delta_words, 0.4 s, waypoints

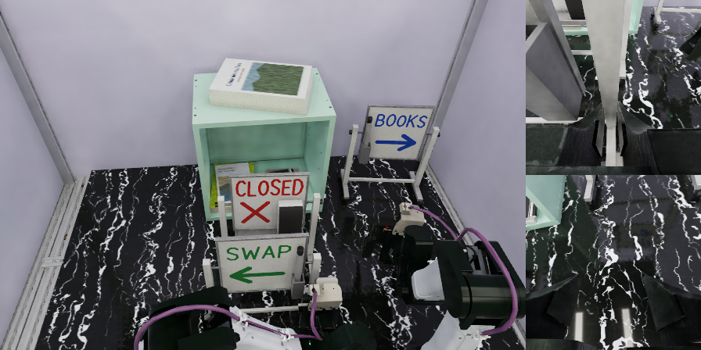R 316 871 670, -6 34 94, 99 16 0, 87. L 108 835 487, -5 12 99, 100 0 6, 15. Camera 926, 0 68 73, 100 0 0

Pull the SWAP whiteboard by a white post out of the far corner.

R right 0 L left 1 up 2 away 2 tipaway 2 ccw 3 tipleft 2 close 15
